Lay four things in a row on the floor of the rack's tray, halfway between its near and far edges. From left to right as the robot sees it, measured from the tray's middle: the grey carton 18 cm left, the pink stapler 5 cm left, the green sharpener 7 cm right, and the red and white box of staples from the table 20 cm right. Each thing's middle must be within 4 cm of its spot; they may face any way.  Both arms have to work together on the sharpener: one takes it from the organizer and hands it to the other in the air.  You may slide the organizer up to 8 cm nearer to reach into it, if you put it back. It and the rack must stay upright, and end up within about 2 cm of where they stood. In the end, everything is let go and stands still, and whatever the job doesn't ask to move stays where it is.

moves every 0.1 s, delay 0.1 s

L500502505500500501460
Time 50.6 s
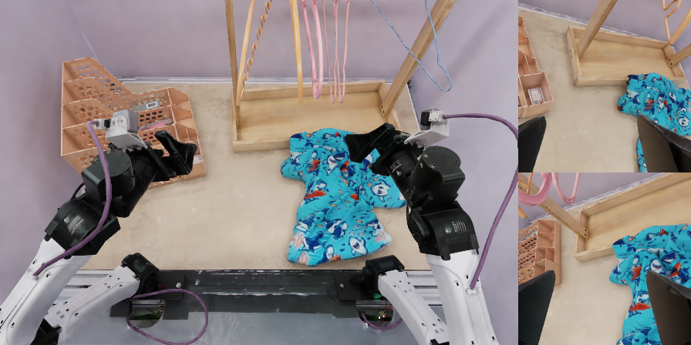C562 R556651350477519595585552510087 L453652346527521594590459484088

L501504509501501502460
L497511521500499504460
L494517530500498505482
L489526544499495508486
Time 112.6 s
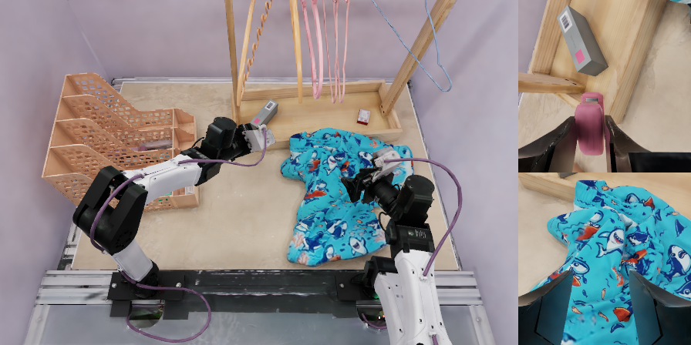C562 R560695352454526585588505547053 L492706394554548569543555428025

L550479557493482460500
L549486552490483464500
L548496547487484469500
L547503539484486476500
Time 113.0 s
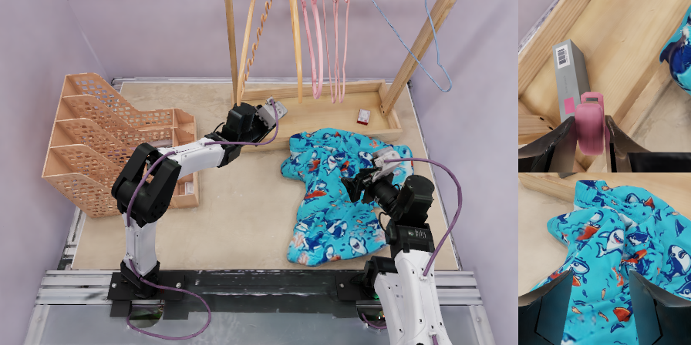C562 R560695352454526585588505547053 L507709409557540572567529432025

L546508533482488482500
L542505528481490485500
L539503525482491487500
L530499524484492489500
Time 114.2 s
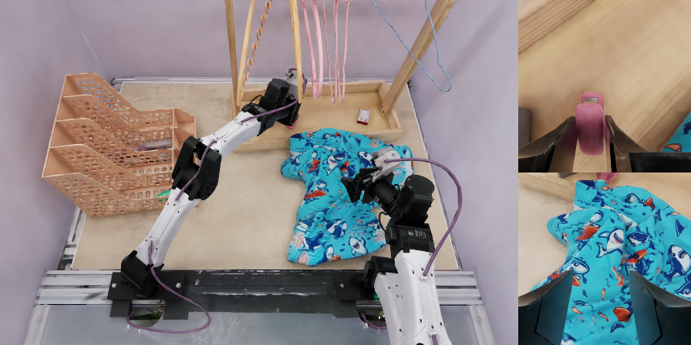C562 R560695352454526585588505547053 L529722427556552565579492439025

L511511507502499503500
L509511507502498502500
L507512508502498502500
L503512505501498503500
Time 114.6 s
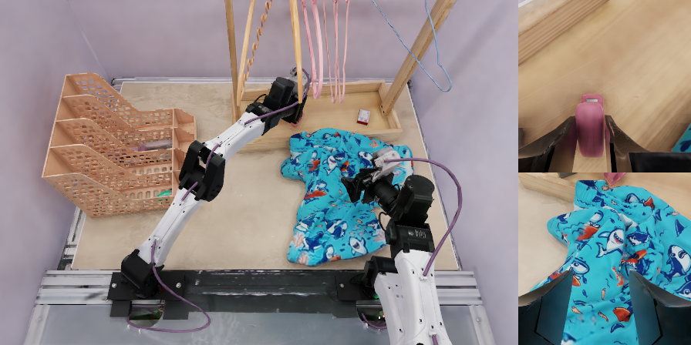C562 R560695352454526585588505547053 L533722429557549566578492438025

L501512502501498503500
L498512499500498504517
L497512499500498504517
L497511499500498504514
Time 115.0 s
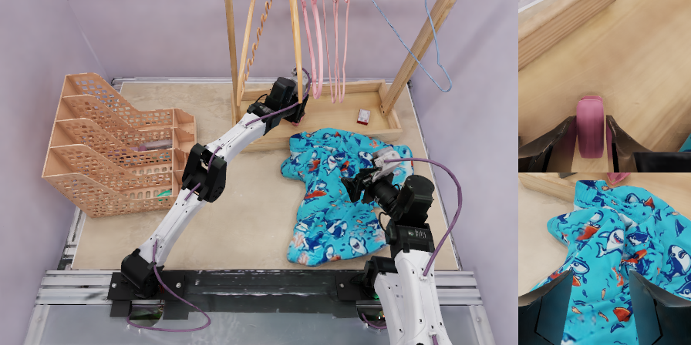C562 R560695352454526585588505547053 L534723430557549566578492438034

L499505500501498503500
L499504501501498503500
L499504501501498502500
L499502501
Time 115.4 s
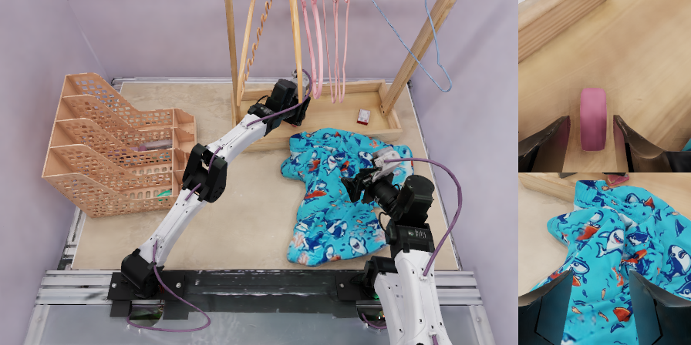C562 R560695352454526585588505547053 L534726430555551566579494439041

L499496502
L500494503
L501493502
L501492502
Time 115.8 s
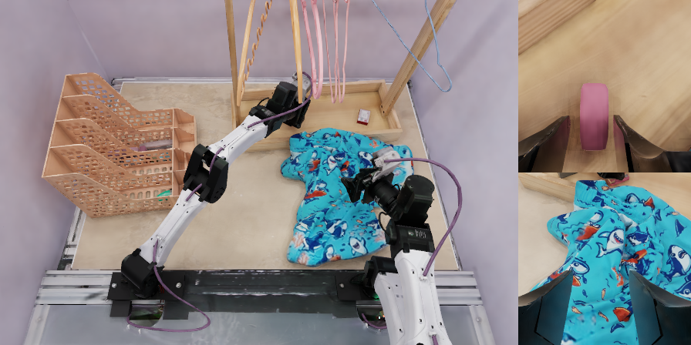C562 R560695352454526585588505547053 L533727429554552566580495440041

L501492502
L501492502
L501492502
L501493502
L501493502
L501493502
L501494501
L501495501
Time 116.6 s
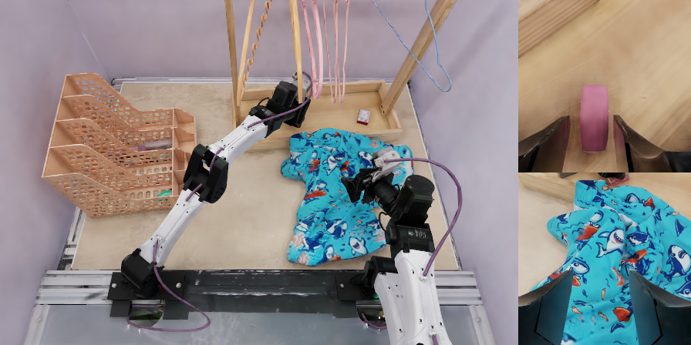C562 R560695352454526585588505547053 L533727430554551567580495440041

L501495501
L501495501
L500495501
L500495501
L500496501
L500496501
L500497501
hold
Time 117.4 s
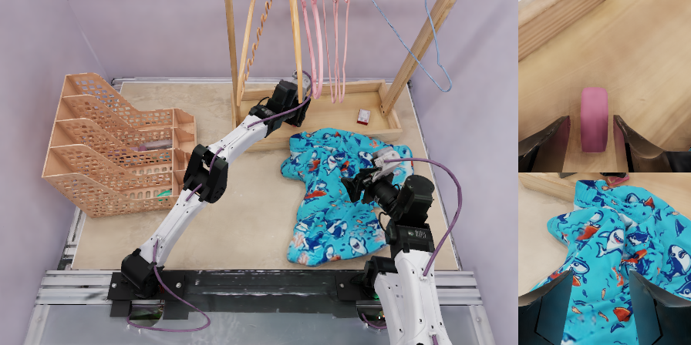C562 R560695352454526585588505547053 L534726430554551567580495440041

hold
hold
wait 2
L499492499502500499500
L499483499504500498500
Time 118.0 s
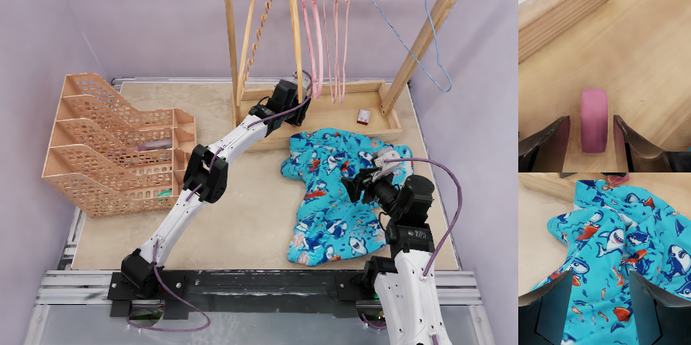C562 R560695352454526585588505547053 L534725430554550567580495440041

L495469496506501496500
L493449495510501494500
L484437491515502494500
L479433487519504494500
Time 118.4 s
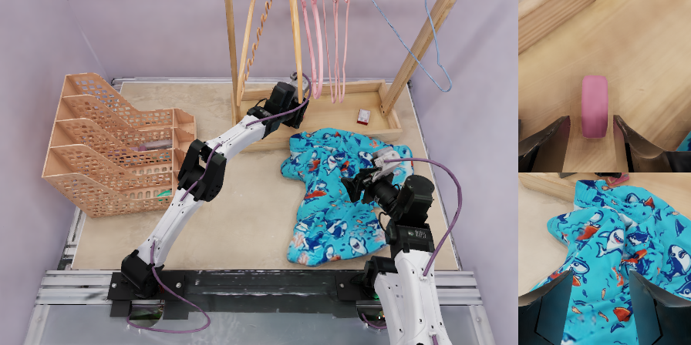C562 R560695352454526585588505547053 L531723427554550567579496439041

L467444480520505496500
L459456478520505498500
L451472474518506502471
L450481470516507505471
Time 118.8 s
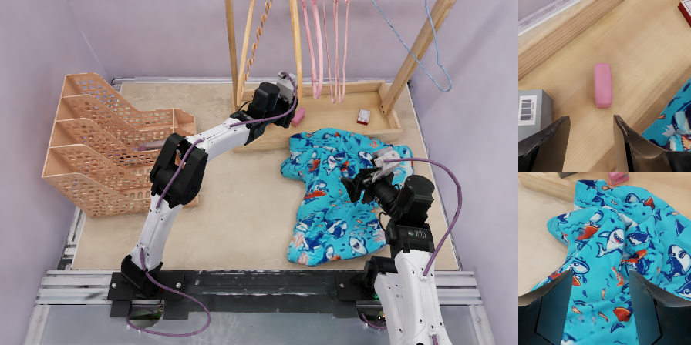C562 R560695352454526585588505547053 L518708418558539572577504436033

L450488460513509510479
L450492451511511515500
L451494443508513519500
L450498438506514522500
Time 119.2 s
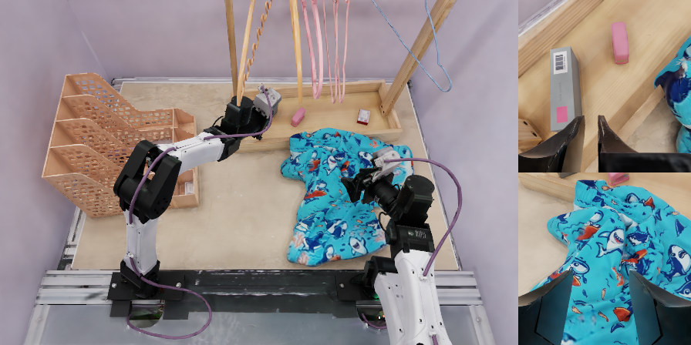C562 R560695352454526585588505547053 L503706406558539571572517432012

L449503435501515524500
L445514430496516527500
L439522428488519528500
L434529426481520528500
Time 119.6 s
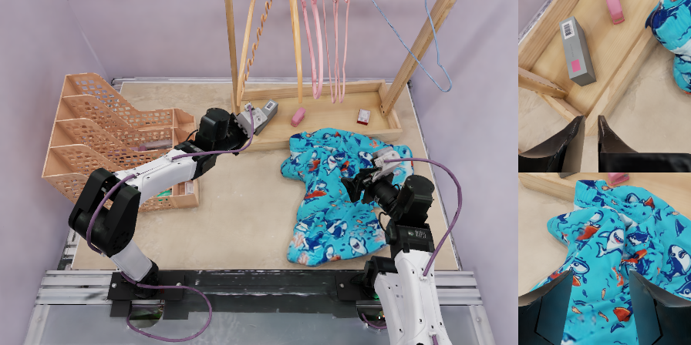C562 R560695352454526585588505547053 L488698389559544567558534426012

L429532430475521527500
L426534430470522525500
L426534432467522524500
L428526435467523522500
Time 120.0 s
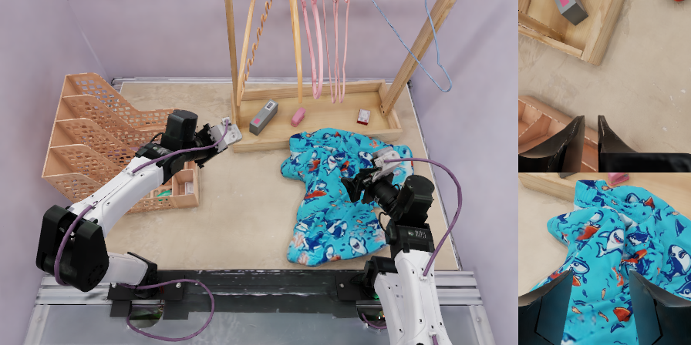C562 R560695352454526585588505547053 L463698374553568550538534414012

L433518440470522519500
L436516443471522517500
L442521449473519514500
L447527456474517512500
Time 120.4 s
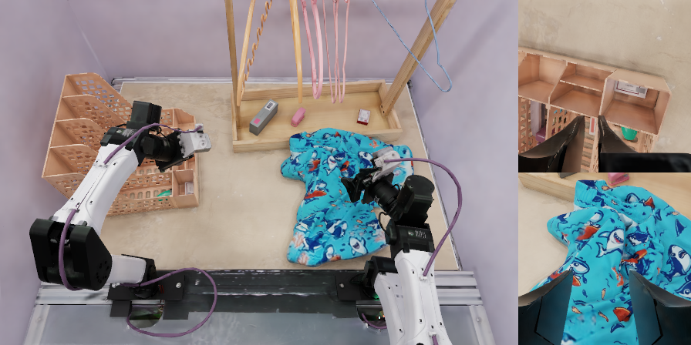C562 R560695352454526585588505547053 L443696367545583534523526406012

L455532462475514509500
L461531467477512507500
L469527472480510505500
L473523474482508504500
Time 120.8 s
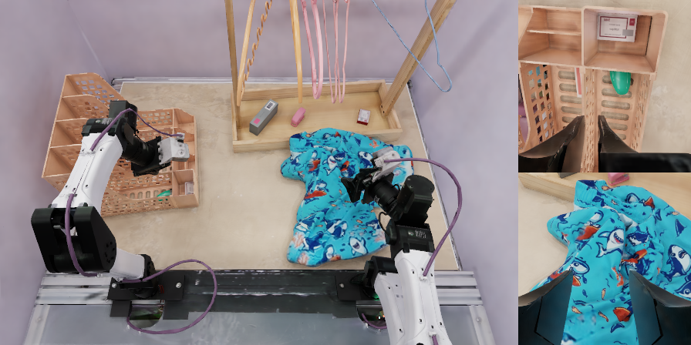C562 R560695352454526585588505547053 L427702362538591518513514402012

L482519476485505502500
L488516479486503501500
L495514480487502499500
L499513481487502498500
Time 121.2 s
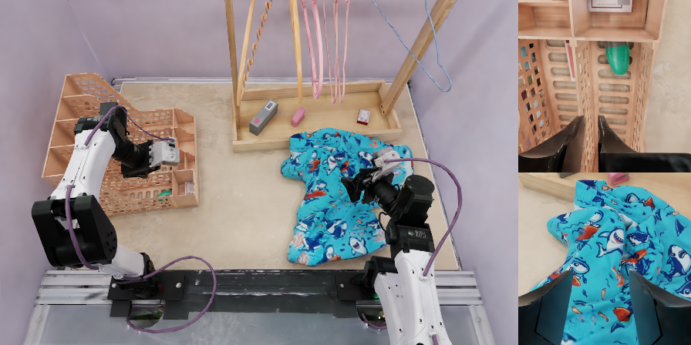C562 R560695352454526585588505547053 L421704361534593513509511401012

L501512481488501498500
L502511481489501498500
L503511481489501498500
L503511481489501498500
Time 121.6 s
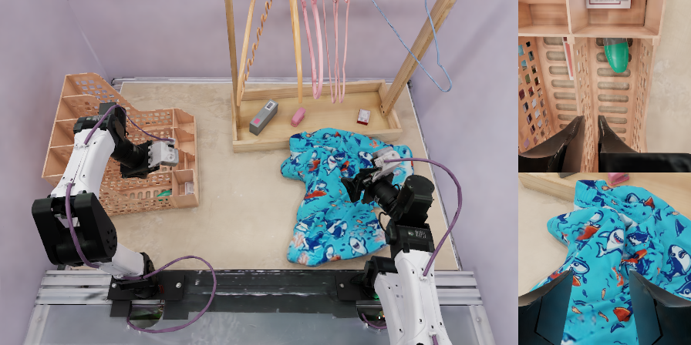C562 R560695352454526585588505547053 L420705361534593512508510401012

L503510482489500498500
L502509485491500498500
L502506489494500499500
L501503493497500499500
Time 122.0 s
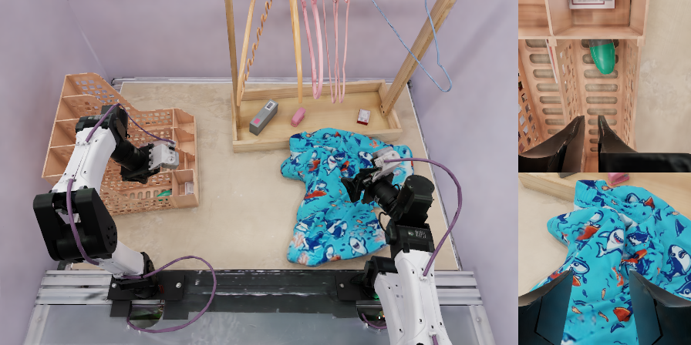C562 R560695352454526585588505547053 L420707358535594505508502400012

L501502496
L501501498
hold
hold
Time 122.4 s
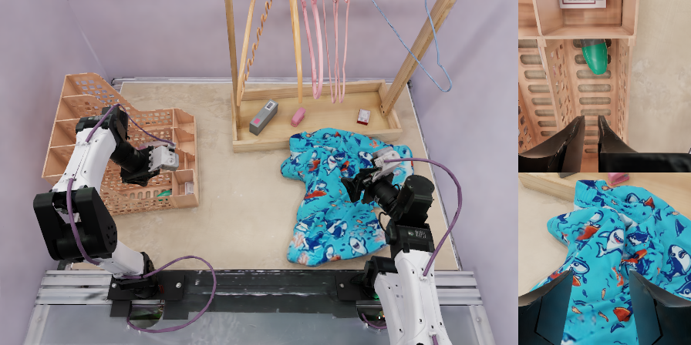C562 R560695352454526585588505547053 L421708356535594502508500400012

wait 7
L499506503500499502500
L497512503500499504500
L496521502499499506500
L494527501498499508500
L493531501497499509500
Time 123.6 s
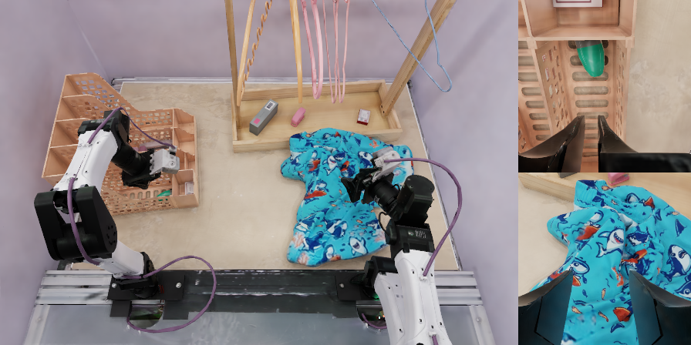C562 R560695352454526585588505547053 L420711355535594501508498400012

L495532501496499510500
L495529502497500509500
L496525503498500508500
L496521505499499506500
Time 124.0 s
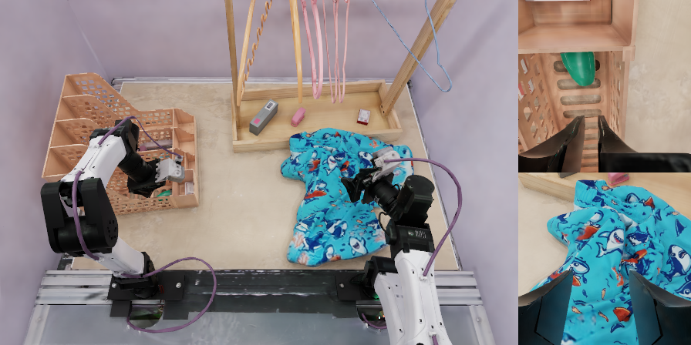C562 R560695352454526585588505547053 L420721353530595495507493401012

L496519506500499505500
L497518506501499505500
L497518505501499504500
L498517505501500504500
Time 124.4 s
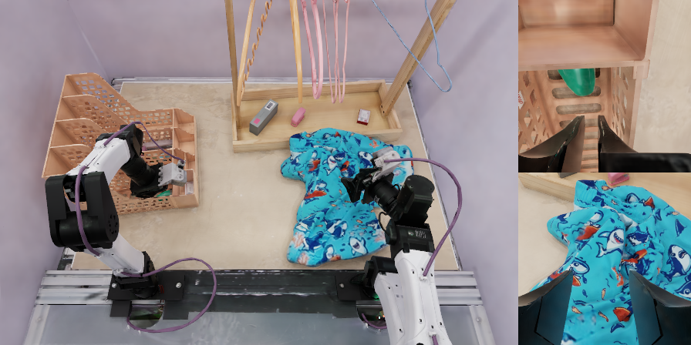C562 R560695352454526585588505547053 L420727353528596494508492401012

L498516506501500503500
L498514505500500503500
L498513503
L498509503
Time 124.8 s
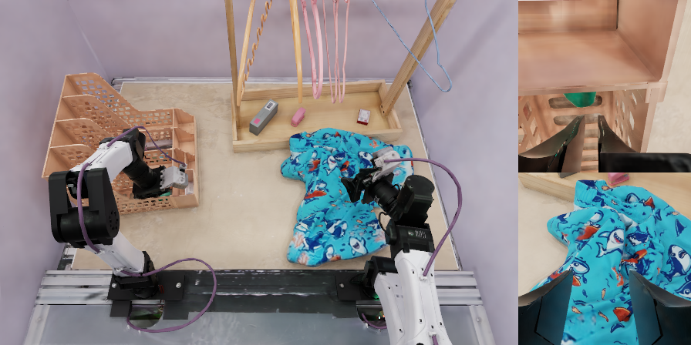C562 R560695352454526585588505547053 L420731353528596494508492401012

L498506502
L498503502
L498503502
L498503501499499503513
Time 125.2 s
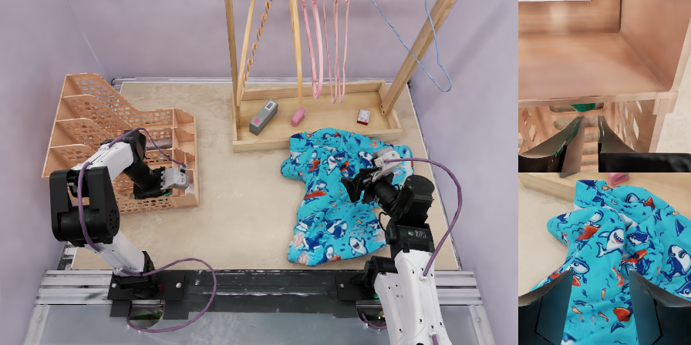C562 R560695352454526585588505547053 L420732353528596494508492401012

L498503501499499503513
L499502500499499502510
L500501495496499501500
L500500495497499501500
